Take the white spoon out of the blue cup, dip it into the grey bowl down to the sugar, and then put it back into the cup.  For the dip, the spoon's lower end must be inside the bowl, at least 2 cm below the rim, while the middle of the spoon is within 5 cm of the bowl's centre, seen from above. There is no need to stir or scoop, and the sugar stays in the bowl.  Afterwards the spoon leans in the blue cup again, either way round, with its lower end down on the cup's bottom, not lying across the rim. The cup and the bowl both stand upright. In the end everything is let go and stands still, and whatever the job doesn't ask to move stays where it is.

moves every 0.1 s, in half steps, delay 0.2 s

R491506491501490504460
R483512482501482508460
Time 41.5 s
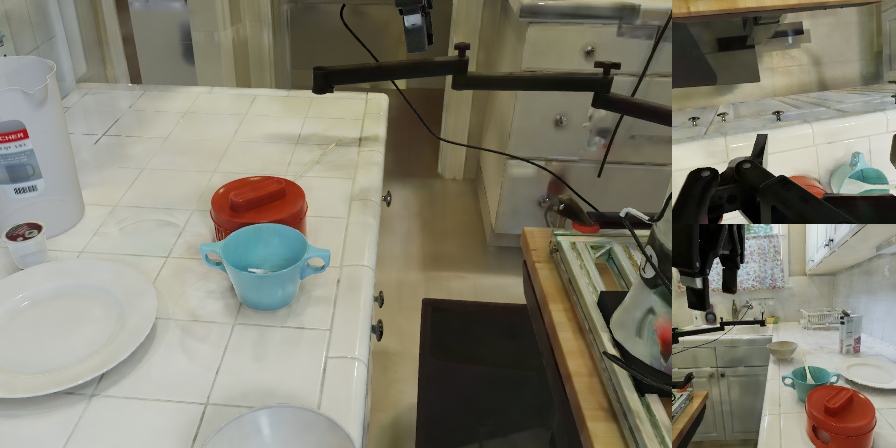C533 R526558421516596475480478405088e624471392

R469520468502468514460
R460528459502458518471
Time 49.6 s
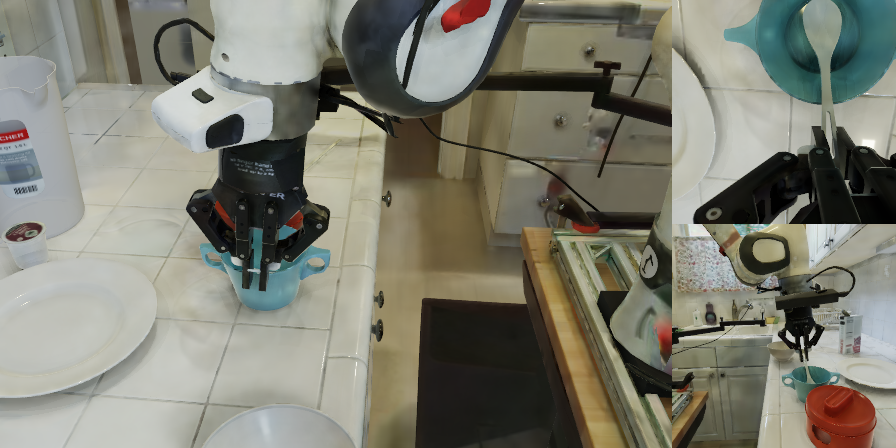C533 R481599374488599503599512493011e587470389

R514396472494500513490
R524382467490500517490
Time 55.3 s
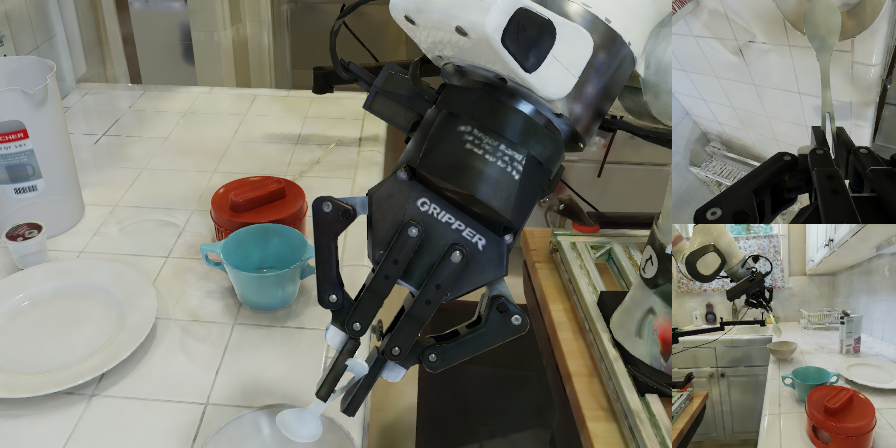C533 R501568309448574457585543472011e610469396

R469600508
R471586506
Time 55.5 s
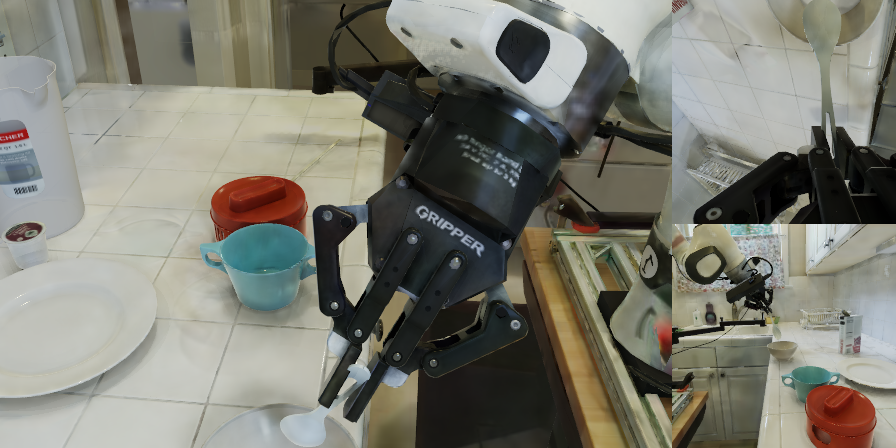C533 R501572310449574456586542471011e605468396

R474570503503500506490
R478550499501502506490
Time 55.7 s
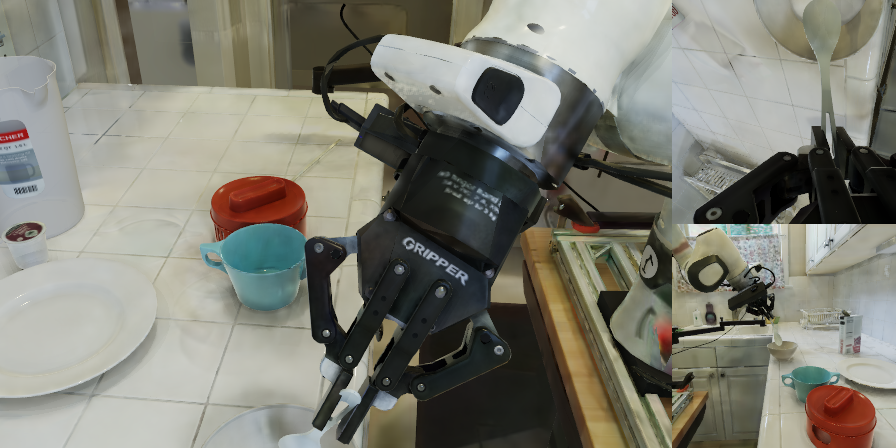C533 R499579311450575456587541472011e599468395

R483528496
R487514494
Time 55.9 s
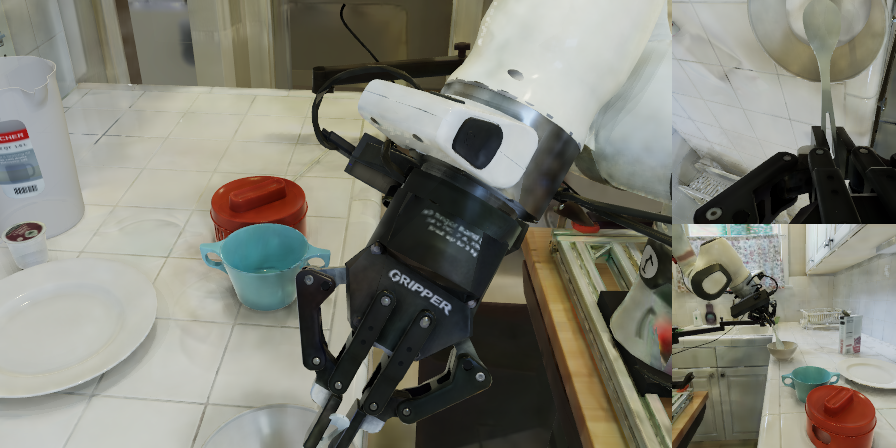C533 R498583312450575457587542473011e594469393

R491506491
R490502489
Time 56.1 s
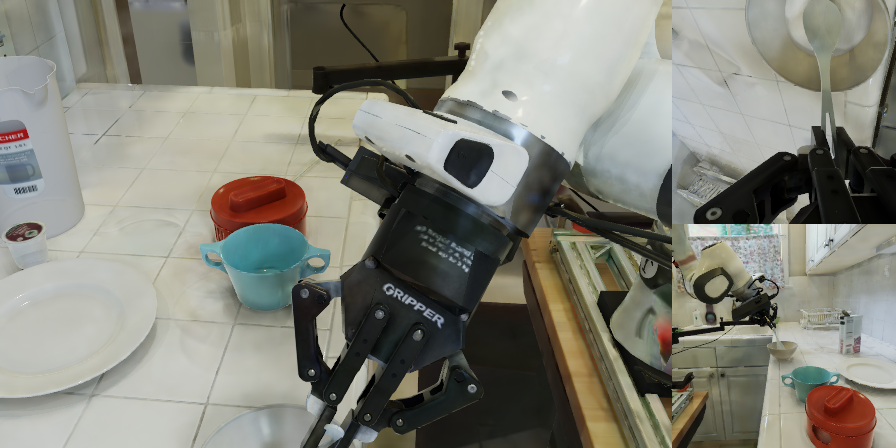C533 R497585313450575458586542472011e592469391

R494480485
R498458482
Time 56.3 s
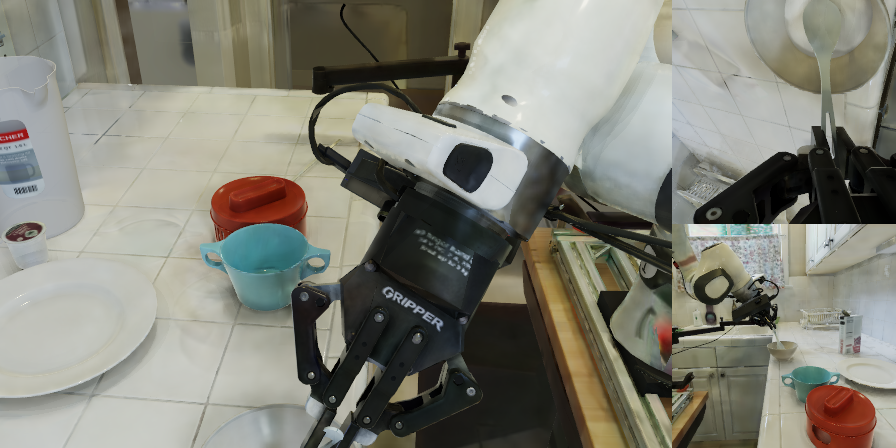C533 R497585312450575458586542472011e592469391

R502426484499500506490
R507398491501498506490
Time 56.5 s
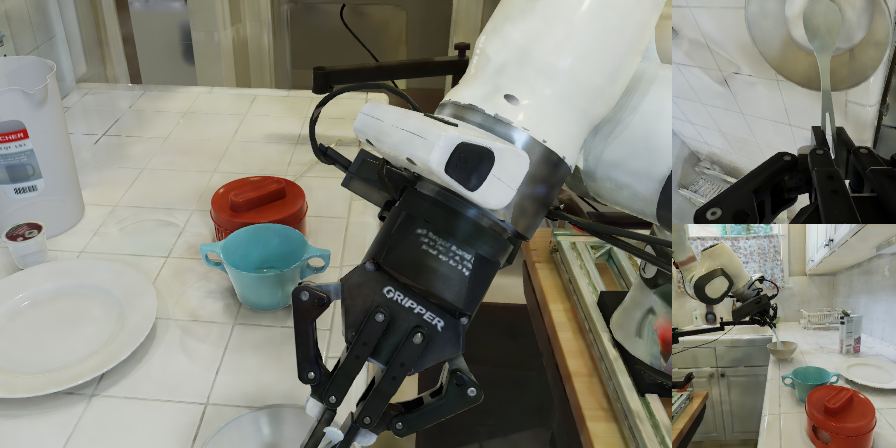C533 R497584311449575457586542471011e593469391

R496408529505496507490
R485424565507496509490
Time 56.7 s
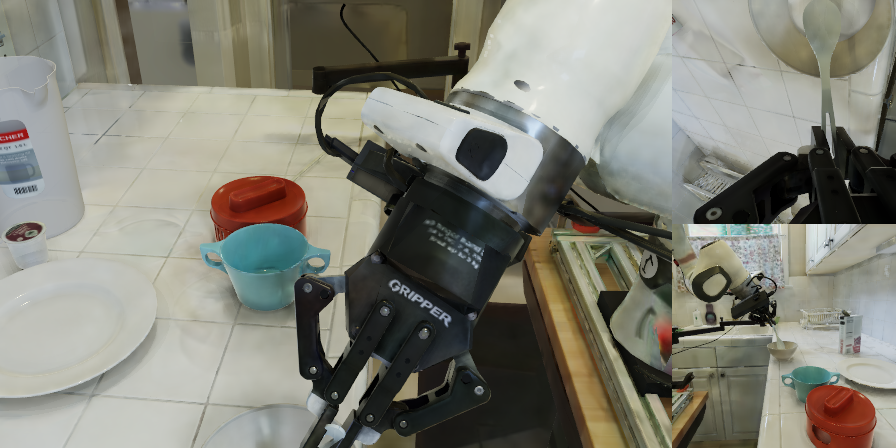C533 R498579309448574457585543471011e598468391

R476448592510496511490
R488474576509496509490
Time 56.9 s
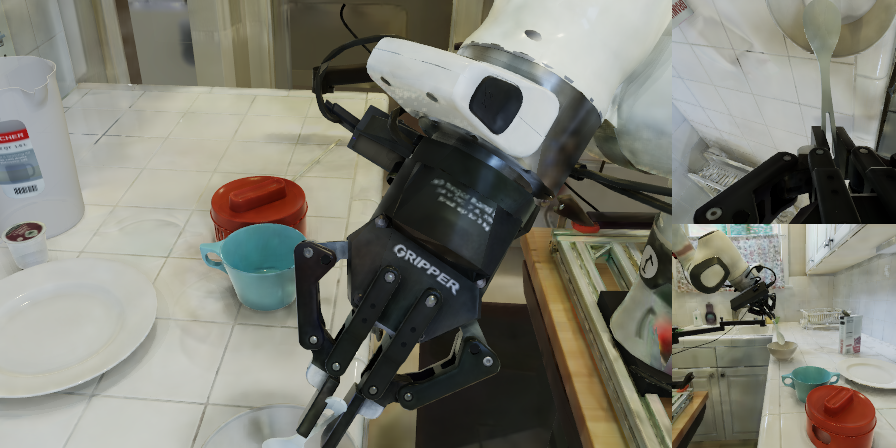C533 R496572311446573457584546472011e603468394

R490492578512496502490
R491502582514494498490
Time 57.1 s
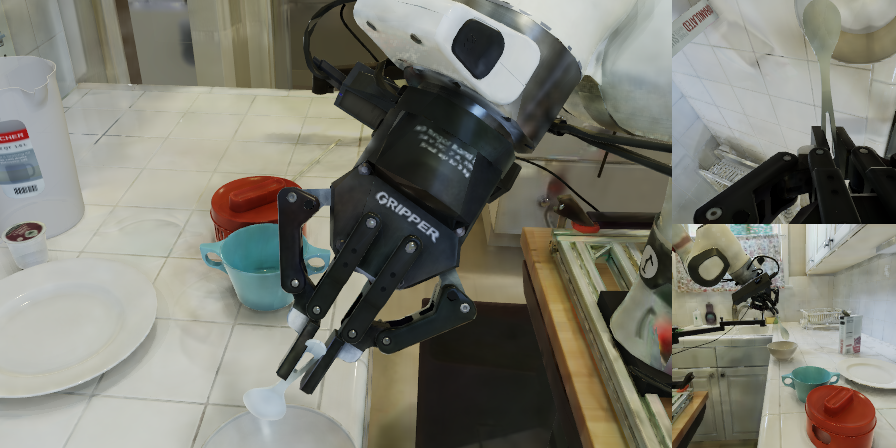C533 R494568318444572458583548472011e607469398

R483502595518494496490
R486500579514496498490
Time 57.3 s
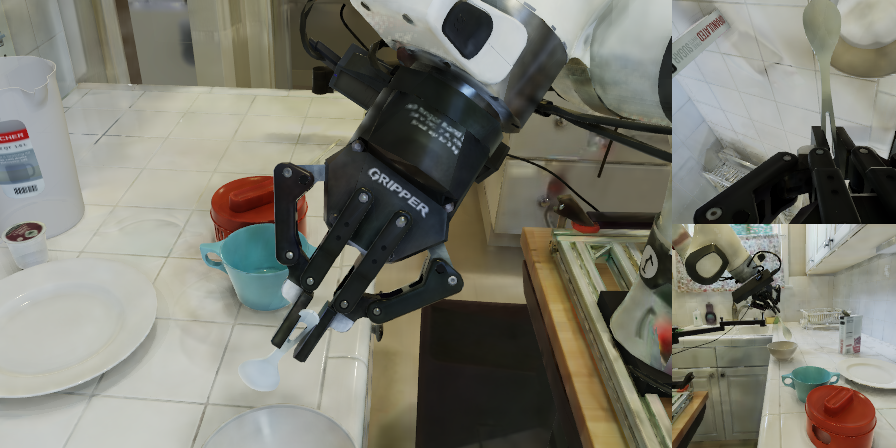C533 R493569322445573460584549474011e609469400

R487498581517496494490
R489500582520496487490
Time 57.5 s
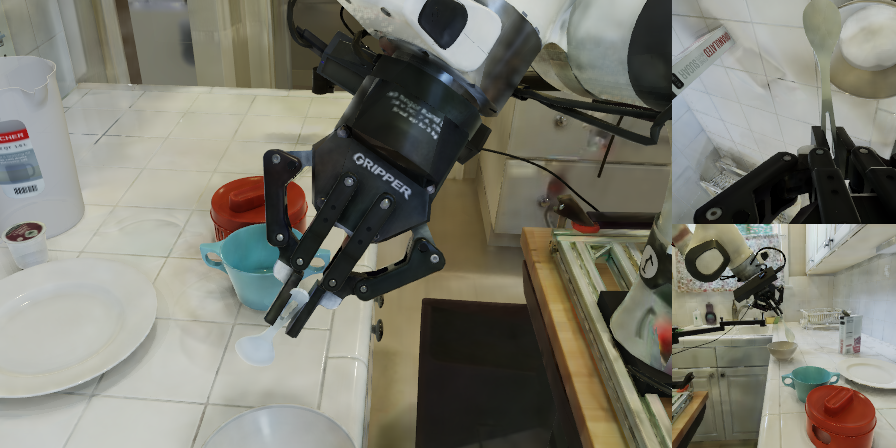C533 R491569329446575462584548476011e611469402

R485502595524496483490
R482494575518496487490
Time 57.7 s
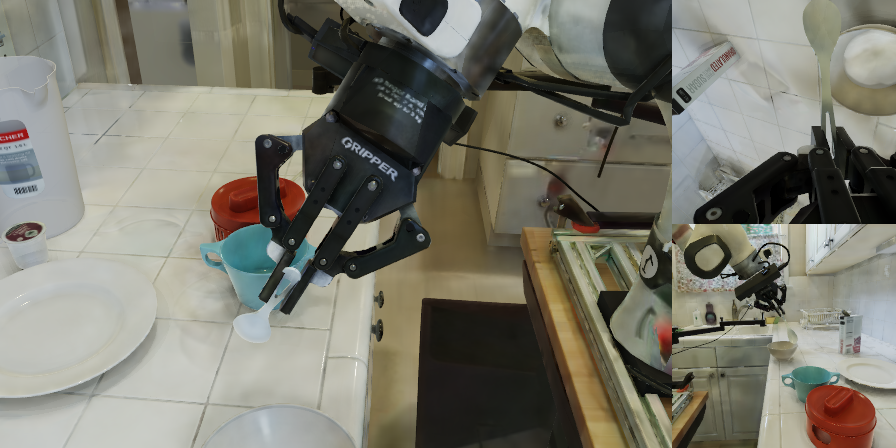C533 R491570334449578465586547479011e613470402

R480496577522498487490
R481502581526498484490
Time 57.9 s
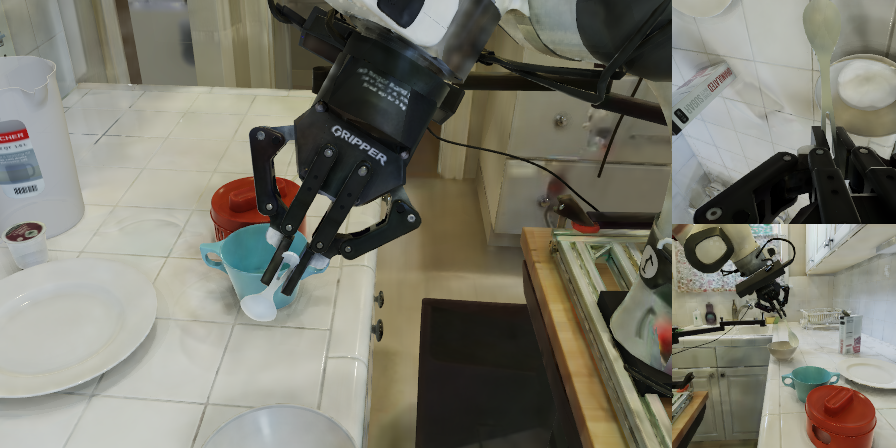C533 R489570341452582469588544481011e615470403

R481506585530498482490
R479508586532500482490
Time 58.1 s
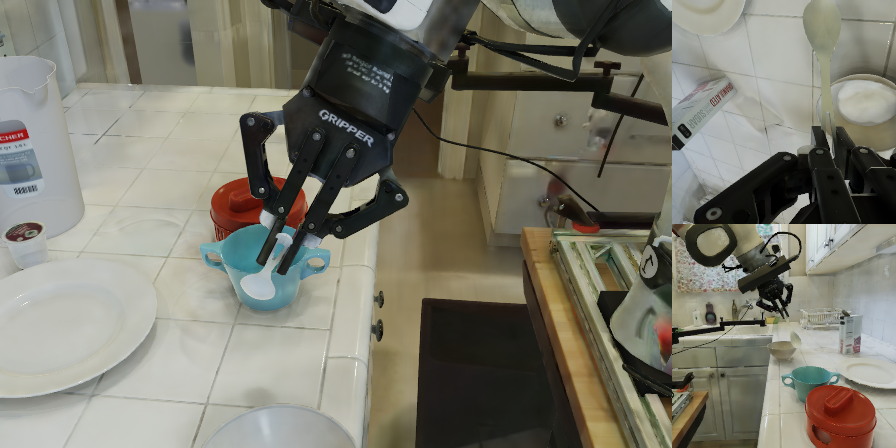C533 R489571346456585473590541484011e616470402

R480512575530500484490
R479516565528500486490
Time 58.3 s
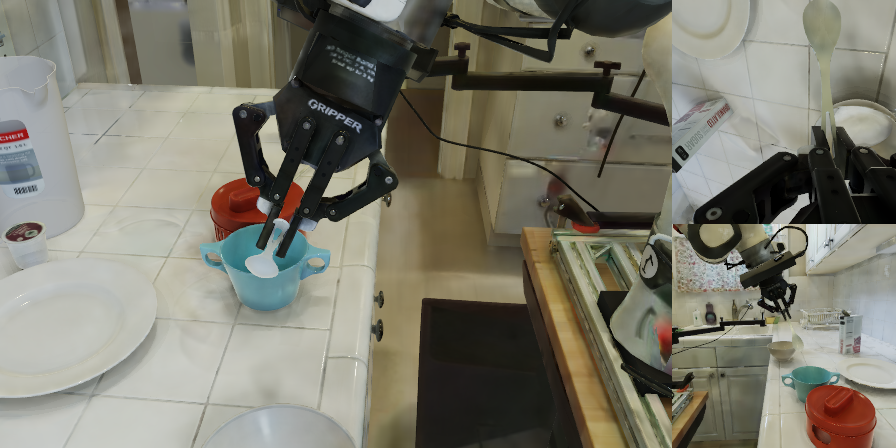C533 R488571353460589478592538487011e616470401

R479518553524502487490
R481516541521502489490
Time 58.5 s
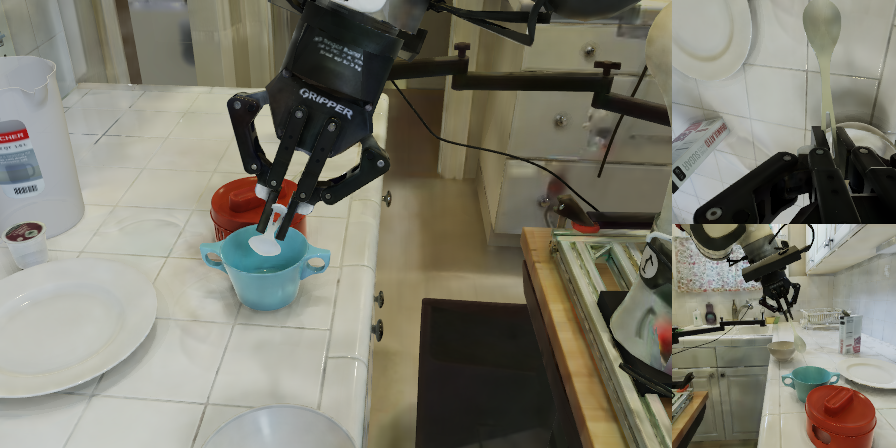C533 R487572359464592485593535490011e616470399

R482514533517502490490
R483512526515502490490
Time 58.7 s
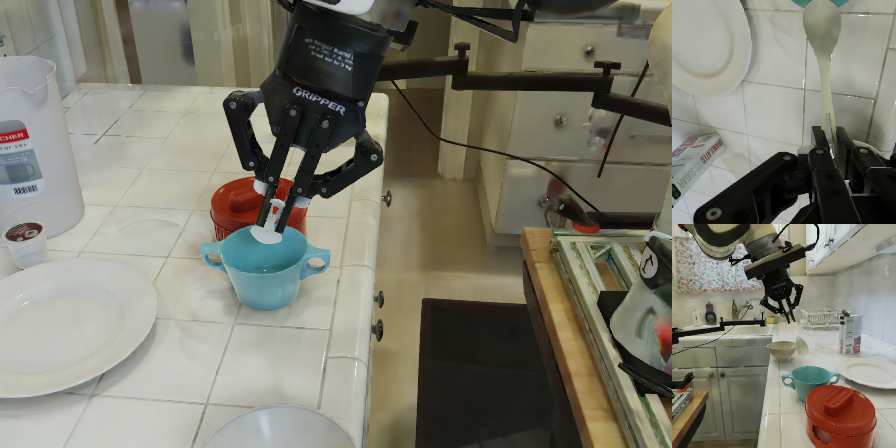C533 R487573362465593488594534491011e615469398

R483510524513504492490
R483508524513504492490
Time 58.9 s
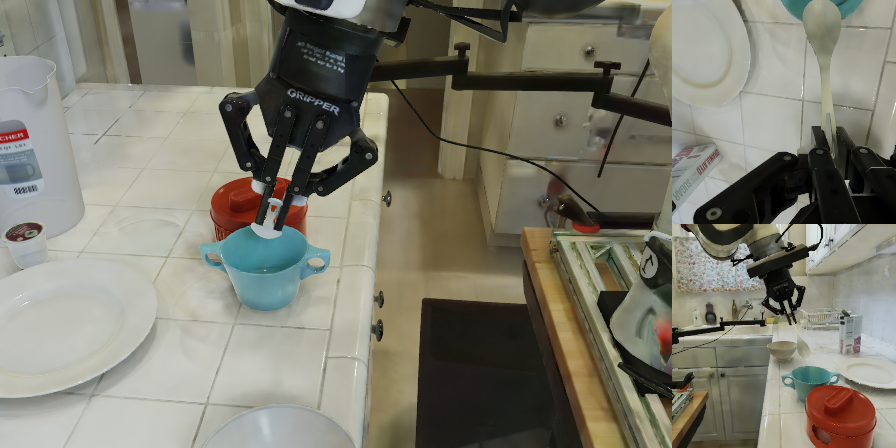C533 R487574364467594490594532492011e614469398

R485508524513504492490
R485508522511504492490
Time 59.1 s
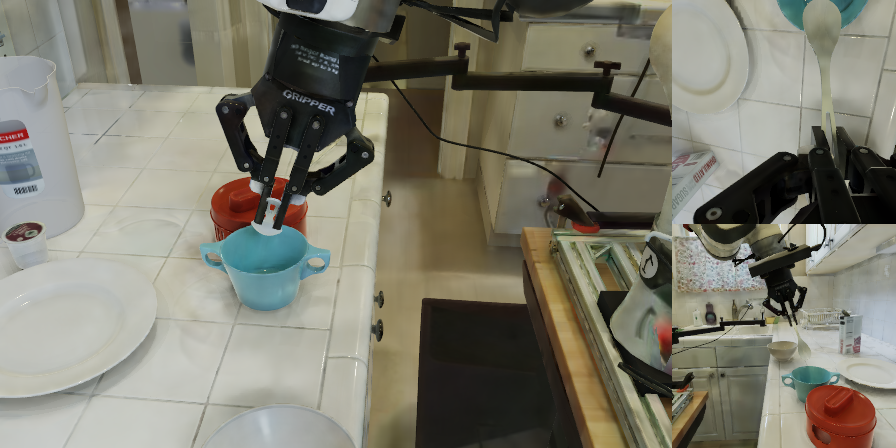C533 R486575365469595492595531493011e613469397

R486508518509504495490
R488506514510504497490
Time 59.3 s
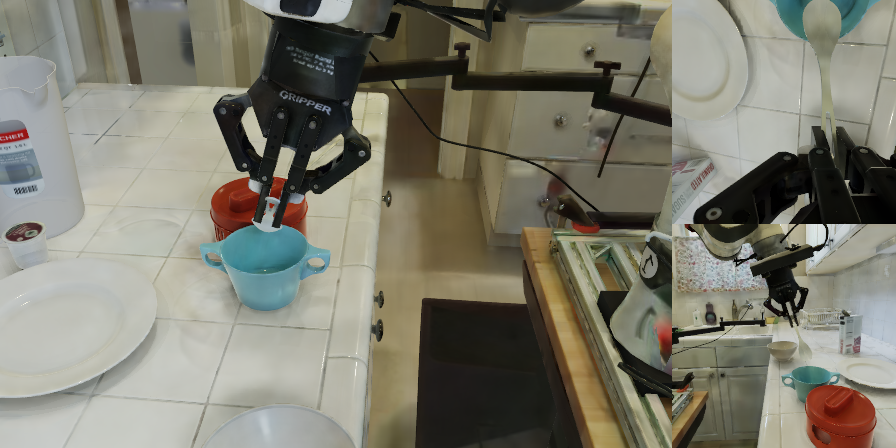C533 R486575367470595494595529493011e612469396

R489504510508504497490
R491502507506504497490
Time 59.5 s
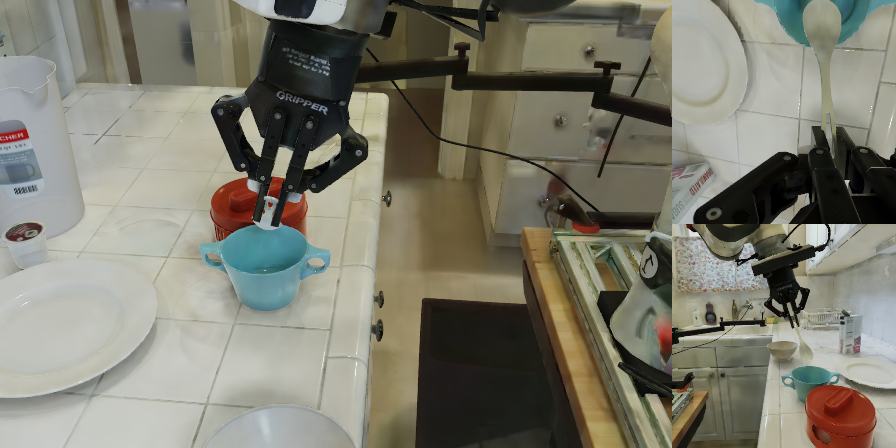C533 R485576368471596495596529494011e611469396

R491500505506504497490
R491500505506504497490
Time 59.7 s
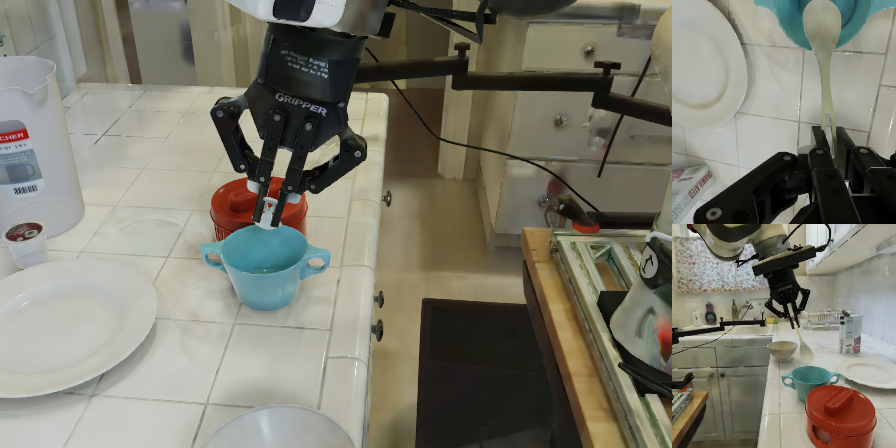C533 R485576368471596495596529494011e611469396

R491500505506504499490
R490500503
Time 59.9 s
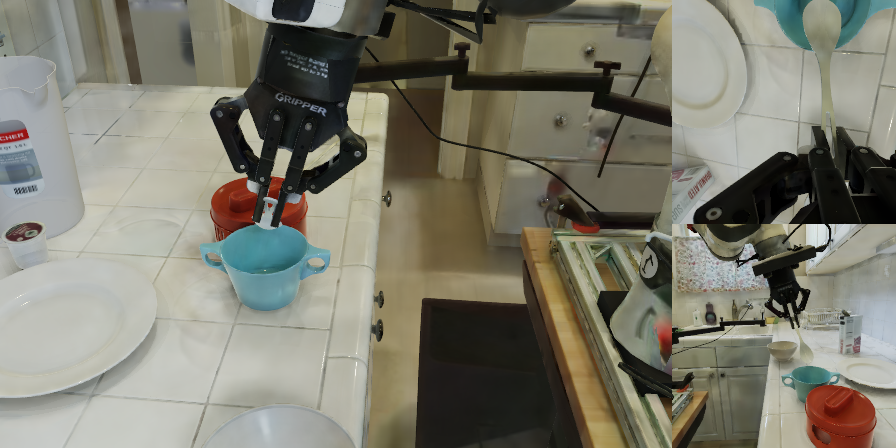C533 R485576368471596496596528493011e611469396

R494502503
R496502501
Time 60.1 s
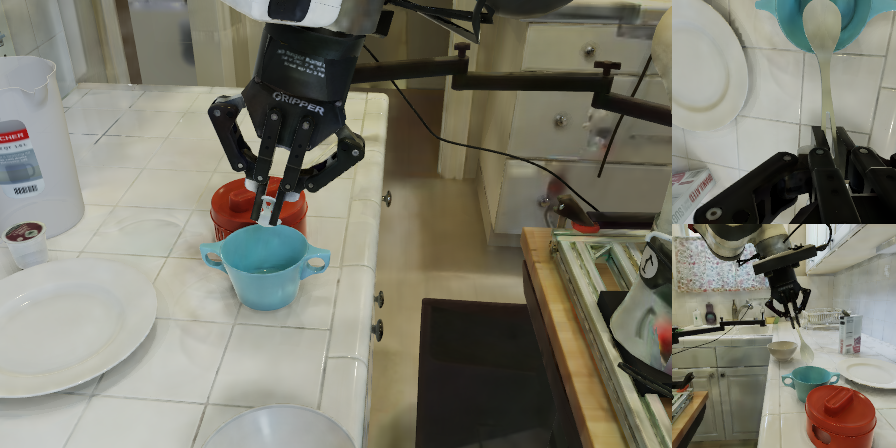C533 R485576368471596498596529493011e610469395

hold
hold
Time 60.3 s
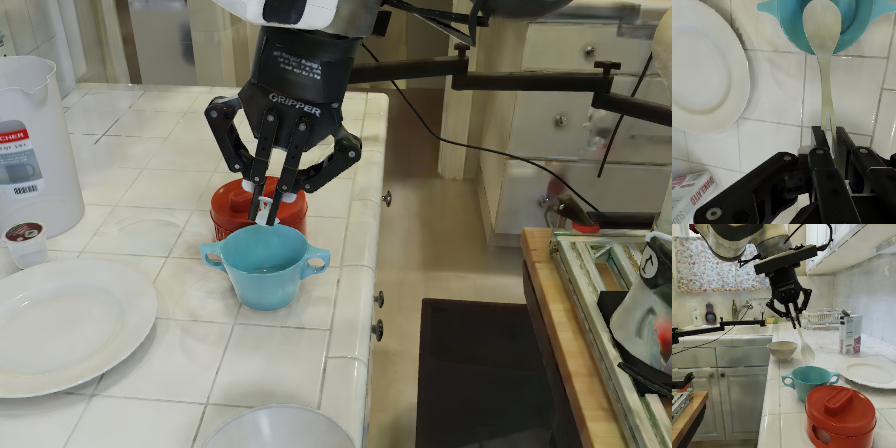C533 R484576368472596498596528493011e610468395

hold
hold
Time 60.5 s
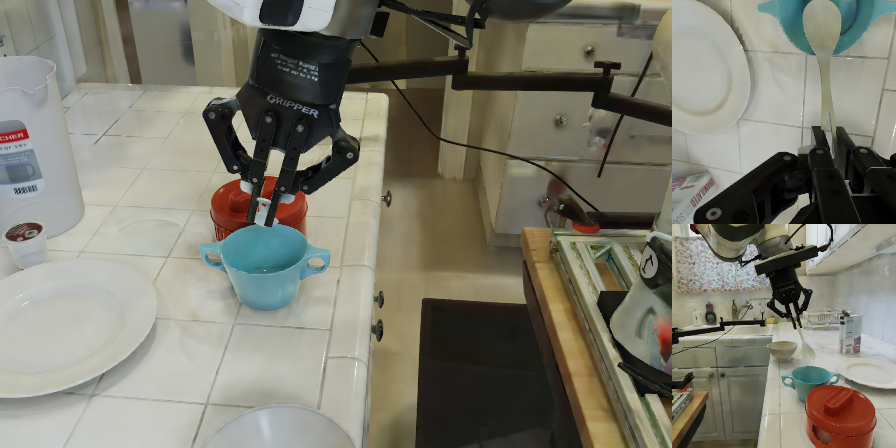C533 R484576368472596499596528493011e609468394

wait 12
R497526508501500492490
R494556515504500481490
R490558515504500481490
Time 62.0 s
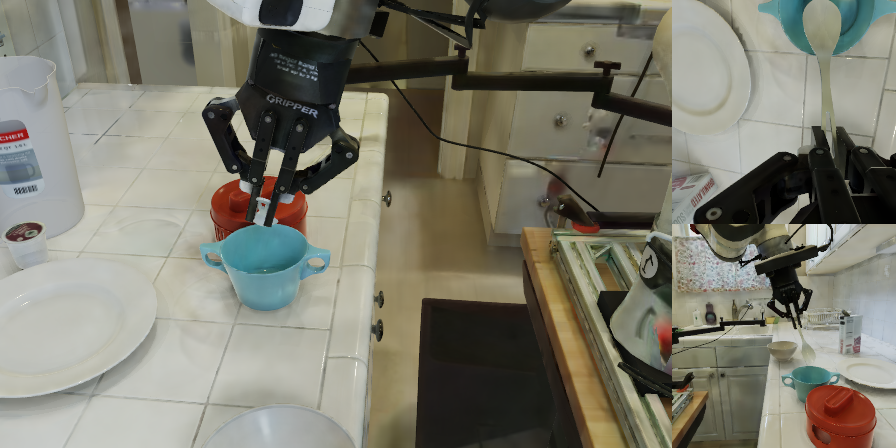C533 R484576368472596499596528493011e609468394

R480570517504498481490
R474572518504498481490
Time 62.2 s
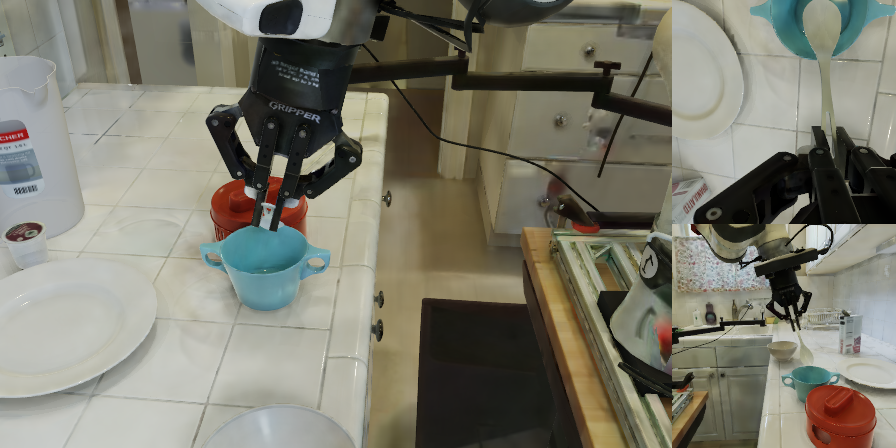C533 R485580369476597500597524492011e607468394

R474570518504498481490
R476564517504498483490
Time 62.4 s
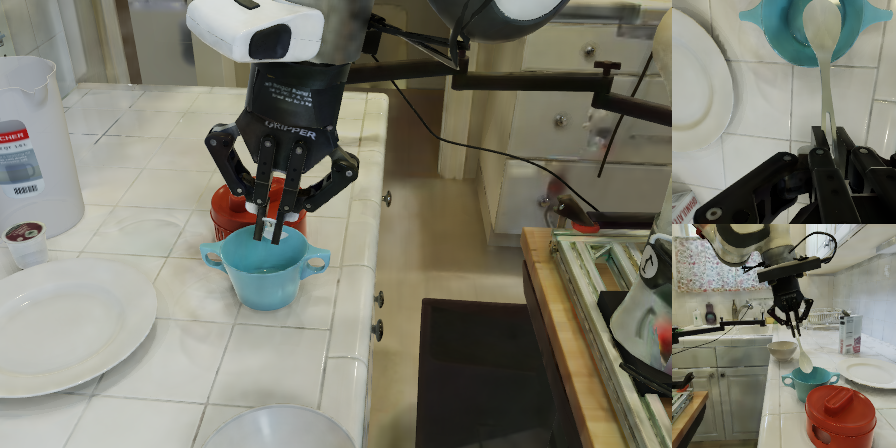C533 R485584370480598501598520492011e602468393

R478544513502498488490
R481536511501496492490
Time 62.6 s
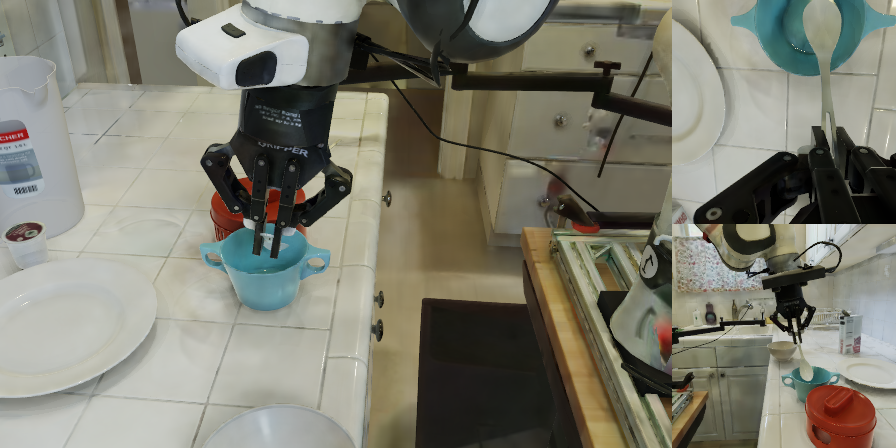C533 R484589371484599502598517492011e597468391

R483530510501496494490
R487530512499496494490
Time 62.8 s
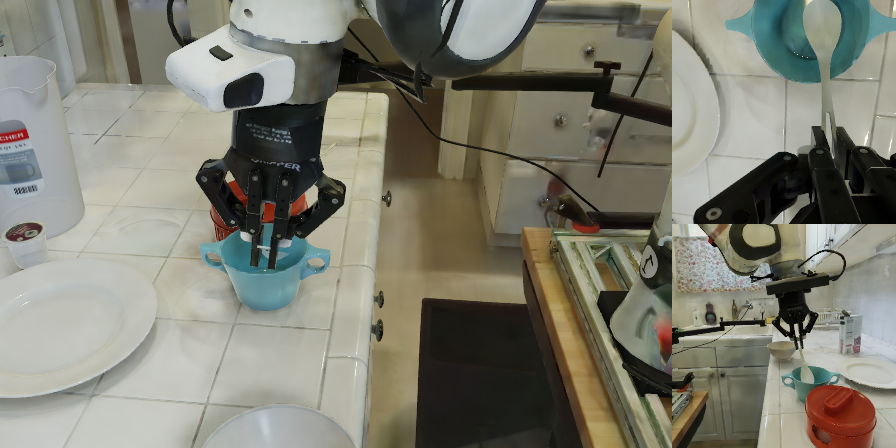C533 R483591372486599503599515492011e594469391

R487530512499496494490
R485530512499496494490
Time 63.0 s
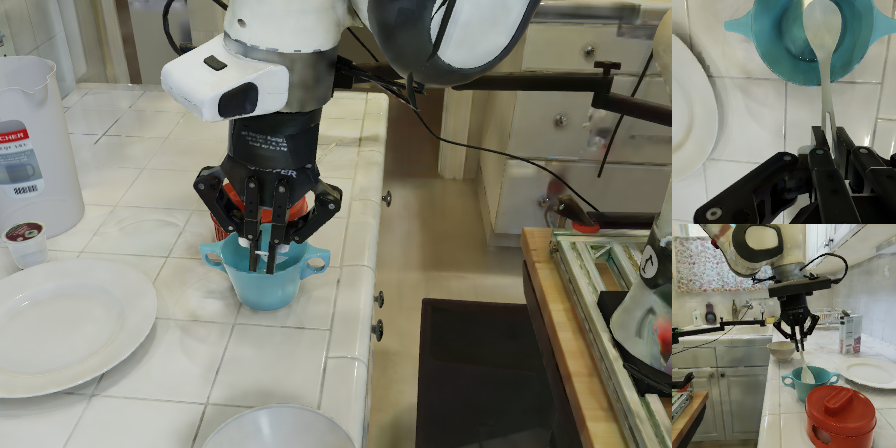C533 R483593372487599504599513492011e593469390

R485528510
R485528508
